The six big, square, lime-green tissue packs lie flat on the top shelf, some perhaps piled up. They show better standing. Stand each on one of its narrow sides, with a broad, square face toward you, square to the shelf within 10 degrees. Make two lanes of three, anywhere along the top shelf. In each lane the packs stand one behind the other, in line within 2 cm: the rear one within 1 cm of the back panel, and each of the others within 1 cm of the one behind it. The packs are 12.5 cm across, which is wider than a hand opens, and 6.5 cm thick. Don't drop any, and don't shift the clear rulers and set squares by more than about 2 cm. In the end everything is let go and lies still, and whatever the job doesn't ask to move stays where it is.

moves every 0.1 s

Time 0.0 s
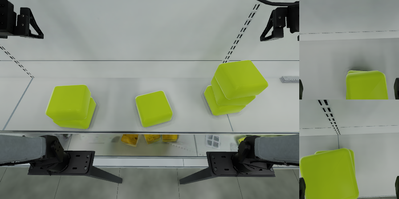C558 R591564338502588547600498498098 L413563338499586551600502499098

R480505498499495504488 L499506498500501497488
R459511497497491509488 L497511495500502495488
R437515495496486514479 L497515493501504492479
R425514493497484518484 L498512492503506490485
R420513492498484520477 L500512492504507489478
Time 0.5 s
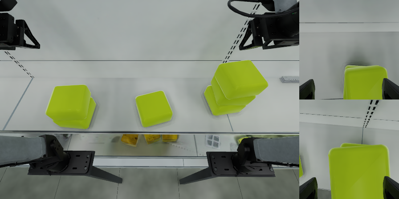C558 R572572337485591539598510515068 L410570335506589546600494499069

R419512492498485521485 L501512493505508489484
R419512490496485522478 L502513493505508489478
R419513489495485522484 L502512494506509489485
R418512489494485522477 L502511494506509489478
R418514488493484522484 L502511495507509488484
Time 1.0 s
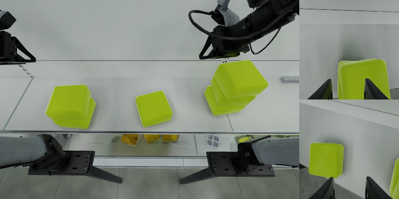C558 R540579335455584529586533538031 L408580330521587545598479495032

R419517488491484521477 L502511495507509489477
R419519487489483520485 L502512495507509489485
R420518486489482520480 L502513496506509489481
R420518485489482520487 L501515495505508488487
R421518484489482519500 L500516495505508487500
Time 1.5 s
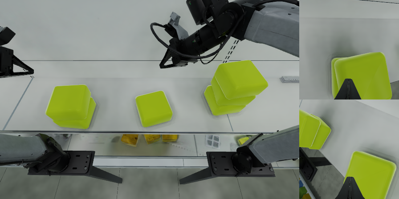C558 R506587333430571510564556553000 L407588326536583544593465490000

R421518482488481519500 L499516495505508488500
R422518482488480518500 L499515496506508488500
R423518481488480518500 L499515496507508489500
R423514483489480518500 L498515496507507489500
R421506485490480519500 L498515496507507489500
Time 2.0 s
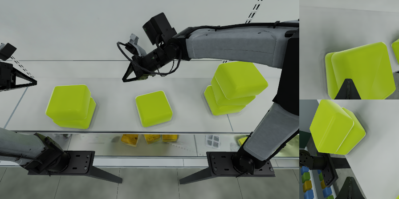C558 R475600329417554484536573558000 L405597322551576541586451484000

R424500487492480520500 L498513497506506490500
R429498487492481519500 L498512497506505491500
R445497487493484515500 L498509499507504493500
R457494489494487512500 L498506500506503494500
R474489492496491509500 L499502502506502495500
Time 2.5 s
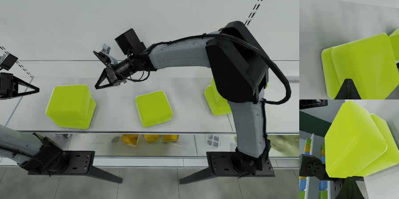C558 R451606326414537465512582556000 L404603320560570538580444479000

R485485494498494506500 L499498503505501497500
R491485495499496505500 L500497503505500498500
R492486497500496505500 L500496503505499498500
R493488497501497504500 L500496503504499498500
R493489497501497504500 L500496504504499498500
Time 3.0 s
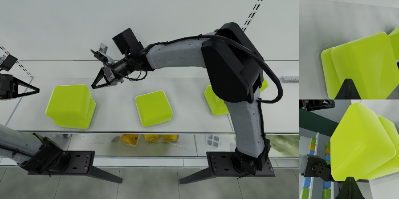C558 R450604326414534462508583555000 L404603320561569539579443476000

R494491497501497503500 L500497503503499498500
R496495498 L500498502
R498498499
hold
hold
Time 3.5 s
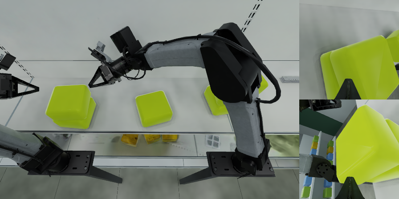C558 R448602325414532460505583555000 L404602321562567542578443475000

hold
hold
hold
R499515500 L501515500
R497529500 L502529501
R496539500 L503536502
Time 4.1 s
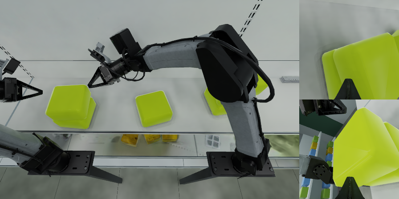C558 R446605326413530461503582557000 L404608320562567542578443475000

R499546497498501497500 L505534501
R495539496497502496500 L511524502
R490531495497502496500 L517516503
R484518496497502496500 L527505502
R480507499499503497500 L533496500
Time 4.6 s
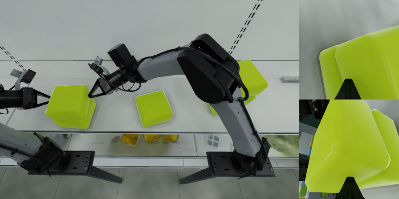C558 R443616323415531458503583555000 L410618320562567541578443475000

R484497503500504499500 L526490500
R487495502501504500500 L523490499
R488494500501503500500 L522492499499501494500
R488494500502503500500 L522493500499502493500
R488492500503503500500 L521493501500502493500
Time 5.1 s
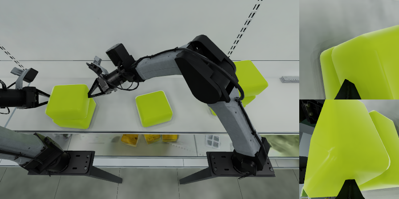C558 R442617324415531458505585553000 L410617320557571542582448478000

R489490500503503501500 L521491501501502494500
R488482500503503501500 L521485501501503494500
R488474500503503501500 L521478501501503493500
R488466500508504502500 L521471502505505494500
R487459501513506504500 L521466505511507496500
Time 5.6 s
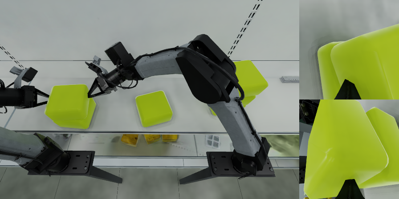C558 R442616323416533456507586551000 L411615318556573540583448479000

R486449502521509505500 L523459509519511498500
R485437503527512506500 L524453512524514500500
R489427505533512508500 L524450517529517501500
R494424505535512508500 L525449520531519501500
R498428508536511509500 L530455524531521501500
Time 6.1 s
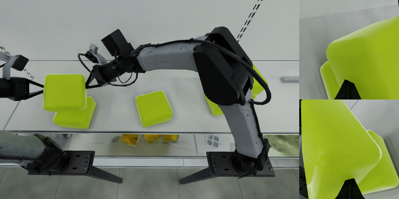C558 R442606328413543477516571569000 L412602323555567549583463458000

R502434511536511508500 L534459527531522502500
R505445515535510508500 L537467531531522503500
R508452518535509508500 L540472533530522502500
R510463519534508508500 L542479533529522501500
R512472518533507507500 L544486531527522499500
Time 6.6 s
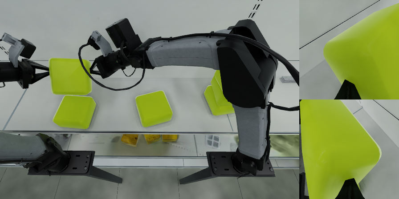C558 R447599340411545508528540587000 L415596337556558559573498432000

R513484515532506506500 L544497526526522498500
R513492514531506505500 L543504522524523497500
R510501510530506503500 L542514517522524496500
R508505508530506502500 L541520513523525496500
R506509504529506502500 L535522507523524497500
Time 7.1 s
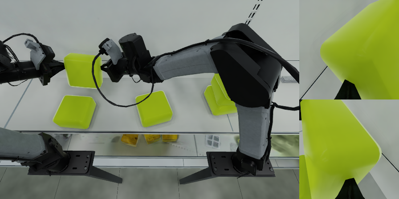C558 R453605350412534534538507592000 L421604350563544563557529423000

R504515501527505502500 L530525502521523498500
R503518497521504500500 L527520498518521499500
R502521493516503498500 L524513497518520499500
R501514491509502498500 L522500497515516498500
R500508490505501498500 L521493497511512497500
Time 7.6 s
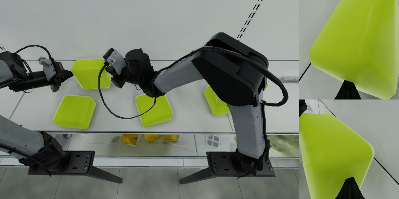C558 R455611353414523546544485589000 L423615351571539559543543421000

R498503489 L520487498509510496500
R498503489 L519487498507508495500
R498503489 L519487498506508494500
R498503489 L519488497505508494500
R498503489 L518488497504507494500
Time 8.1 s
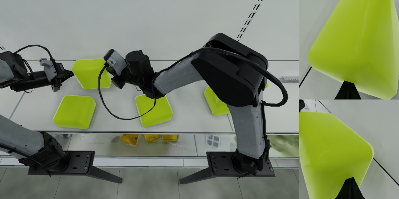C558 R456611353416523549546483587000 L424615351572538559540546421000

R496501489499497500500 L515488497503506494500
R495500488499496501500 L514488497503505493500
R495499488499496501500 L513488498503505494500
R495499488499496501500 L514489497503505493500
R494499488499496501500 L513489498503505494500
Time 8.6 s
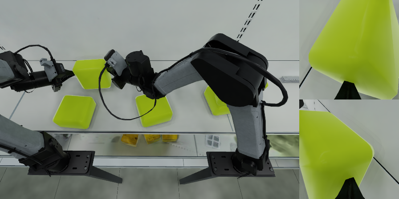C558 R456612353416523549546482587000 L424615351572537559540547421000

R494499488499496501500 L513489497503505494500
R494499488499496501500 L513488498503505494500
R494499488499496501500 L513488498503505494500
R494499488499496501500 L513488498502505494500
R494499488499496501500 L513488498503505494500
R494499488499495501500 L513488498503505494500
R494499488499495501500 L513488498503505494500
R493501494501495501500 L514490505506505494500
R491504499502495501500 L516491513509505494500
R491507506504495500500 L516495517509505493500
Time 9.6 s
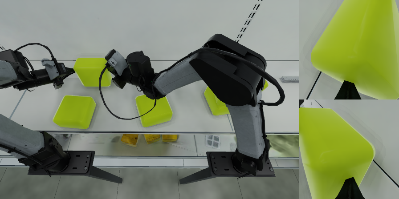C558 R457614355417523551548481586000 L424613355572533562537557427000

R490507511505494500500 L515499517506504491500
R489501514507493502500 L514503513504505490500
R489493515508493504500 L513508509502504489500
R491492512508494505500 L511515503500504491500
R493497509507495504500 L510522498497503492500
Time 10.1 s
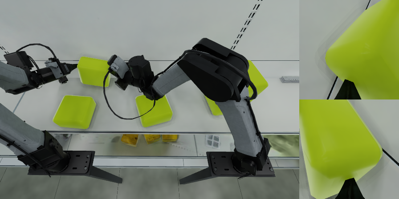C558 R456621359416522550545476586000 L425614362575518563536569437000

R494503506505496504500 L509527496494502494500
R494507505503496503500 L508532495491500495500
R499501511501497502500 L503531501489499496500
R504495518500497502500 L499529507488499496500
R507488516501496502500 L494522510490499497500
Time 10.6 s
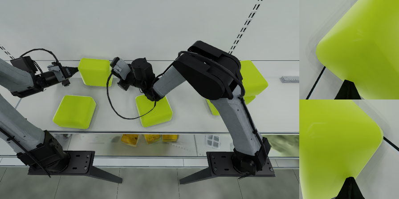C558 R457625362415520549544474586000 L425620362577517561538564434000

R510487512501497503500 L489511512494499499500
R515485508501498503500 L482501508
R521483506 L475493505503498503500
R519481496 L475492499501496503500
R514477488 L473491497497494504500
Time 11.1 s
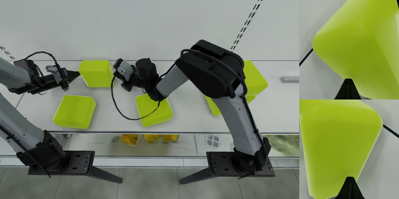C558 R460626359413521544539475589000 L424624358580519556542549424000

R510469482503503503500 L473489495492492504500
R507468475503504503500 L470486495491491507500
R504469466497500500500 L468488492488490507500
R505471466492498498500 L467492489484490508500
R505469467488496497500 L466495485481490508500
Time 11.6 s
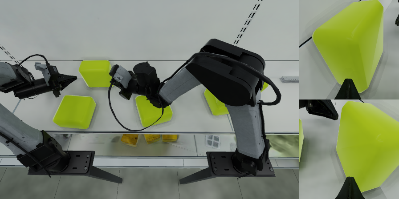C558 R459621343411527537531478592000 L420620349579526555552519417000

R502469464485493497500 L466497483479491508500
R498474459483490497500 L465499481478491508500
R495477456482488497500 L466501479476492508500
R491479456481488497500 L466501476474493508500
R486475457481488499500 L467502474473494507500
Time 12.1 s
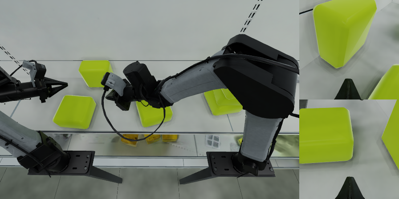C558 R458621322413548512513500599000 L415619338577539550560483422000

R478471462482488501500 L467503473472494506500
R474472466482488501500 L468504470470494505500
R477481493483489500500 L470505471471494505500
R481495518483490499500 L471506471471495504500
R490507529485492497500 L474506475475496505500
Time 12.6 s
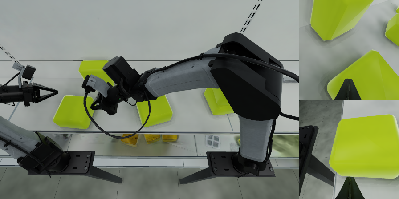C558 R448618311416552484496522597000 L409617327577549540563454437000

R499509534487494498500 L476507479479497505500
R501498525493496501500 L480508485485498505500
R500490517498498503500 L482508490490499506500
R502490512 L484507493493500506500
R503493512 L484506494494500506500
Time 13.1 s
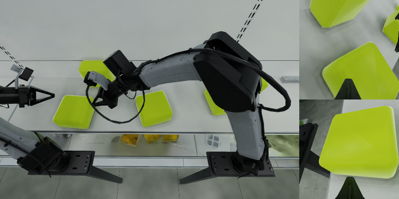C558 R447620316418552475491531595000 L408618324577553536563447444000

R503494513 L484505494495500506500
R503495514 L484505495495500506500
R503495513 L488504495495500505500
R502497510 L494504496496501503500
R501499505 L497503497498501502500
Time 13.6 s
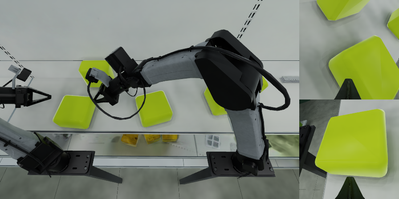C558 R448619319417551477492531595000 L404619323574558534566447446000

L498501498
hold
hold
hold
hold
R499514501 L502513501
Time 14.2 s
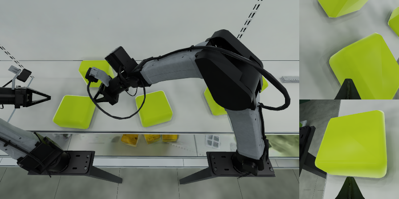C558 R448618319417551477492531595000 L404619323574559533566447446000

R497528502 L503528501
R497539502 L506536500
R499544500 L514537495497500495500
R494535500498500498500 L521527494497500495500
R489525499 L527519494498500496500
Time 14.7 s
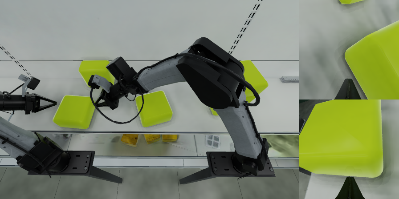C558 R445631321417551477492530595000 L403632323572561534568450446000

R480512500 L535507492498500496500
R474499501 L540499491499500496500
R479494500 L532492494
R484495496 L525490496501499497500
R487495494 L525492494499500494500
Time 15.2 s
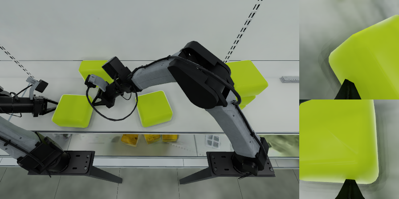C558 R441633323418552477493532595000 L408633322569563535570453446000

R488495493 L525494494499500493500
R488492493 L525494494499501493500
R488489493 L525493495499501493500
R488478493 L525486495499501493500
R487468493 L525480495499501492500
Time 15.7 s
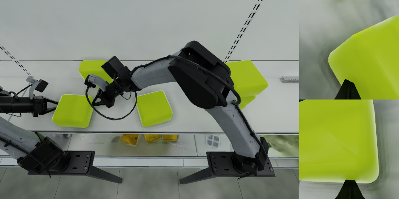C558 R441633323419554476494534594000 L409632321569564535570452447000

R487460494503500503500 L524474495500501492500
R485451495504500505500 L523471498500501493500
R484438496509499508500 L521466500505502495500
R484427497513498510500 L520462502509503496500
R484419497522496511500 L519461504518505499500
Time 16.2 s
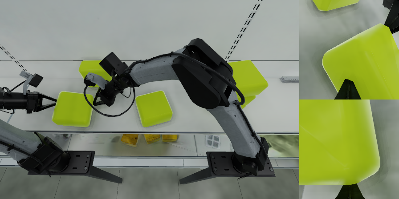C558 R443630323423559476497535594000 L412621320570562535569452447000

R484415497530493513500 L517462506526507502500
R485414496535491514500 L517463506531509504500
R486414494538489514500 L516463506533509506500
R489415492538488514500 L517465508534510506500
R491416492538487514500 L519466509535510507500
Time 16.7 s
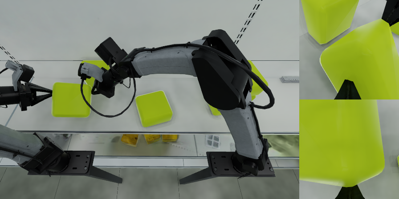C558 R445617328423564492491501600000 L414608322568555549567481429000

R497422492538486514500 L523470513535510507500
R501428492537485513500 L527474514534510507500
R508441492536484512500 L534483516532510506500
R512455494534484511500 L540491514529510503500
R512473493531485510500 L541500510524510499500
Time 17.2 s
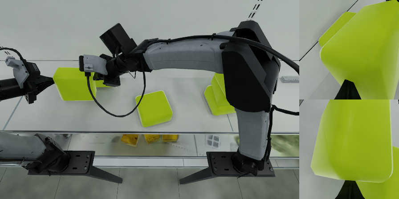C558 R450605335419558510482460590000 L418602331562544565557532424000

R511486491529486509500 L539505505519509495500
R509495489526487507500 L535511501517509494500
R508498487525487506500 L533514498516510494500
R506499486524488505500 L530515495515510494500
R505499487523489505500 L528515493515510494500
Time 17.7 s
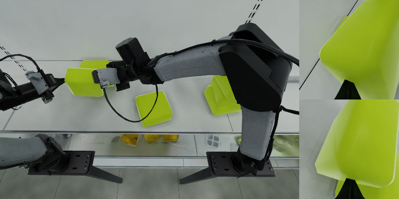C558 R455612338415550517476434571000 L422608336562532572547558433000

R504496487519491505500 L525514491512510493500
R504495489516493504500 L524513490507510492500
R502491490511495503500 L522507489504509492500
R500488491507496503500 L521503489502508493500
R499487491504497503500 L520500489502508493500
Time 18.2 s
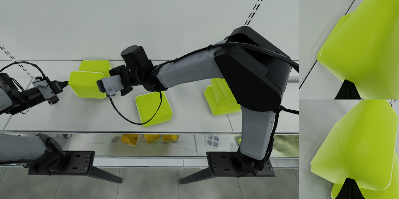C558 R456614337413546519473424559000 L423612337564526572545563437000

R499487491503498503500 L520499489502508493500
R499487491502498504500 L520499489502507494500
R499486491502498504500 L520499489502507494500
R499485492502499503500 L518498490502507494500
R497483494502499504500 L514495493502506494500
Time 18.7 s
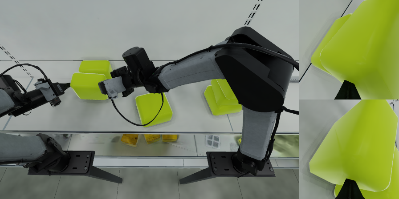C558 R457615336413546519472424559000 L425613336566526571544563436000

R495483495502499504500 L512494494503505495500
R494485496502498504500 L511495495502505496500
R494485496502498504500 L511496494501504496500
R494485496502498504500 L510496495502504496500
R494485496502498504500 L510496495501504496500
R494485496502498504500 L511497494501504496500
R494485496502499504500 L510496495501504496500
R494485496502498504500 L511496495501504496500
R494485496501499503500 L511496495501504496500
R494485496501499503500 L511496494501504496500
R494485496502498504500 L511497494501504496500
R493486503502498504500 L512496503501504496500
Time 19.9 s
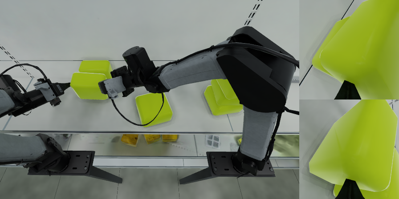C558 R458615336413546519473424559000 L425612336566524571543565437000

R492487511501498504500 L513496511501504495500
R491488519501498504500 L512498517497503493500
R488490523501497504500 L510504519492502491500
R487502518501496503500 L507515512491501492500
R487511511502496504500 L505520507493501493500
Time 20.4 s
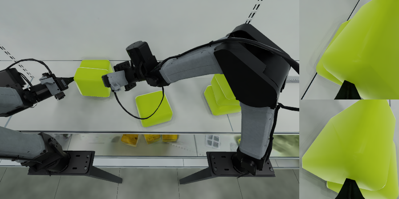C558 R459615343413546519473424559000 L427613343568521570542567439000

R487515507502497503500 L505522502495501495500
R490519506502498503500 L506524498495502496500
R496511512 L503519502494502496500
R501508518 L500516508494502496500
R507507518 L496509510496502497500
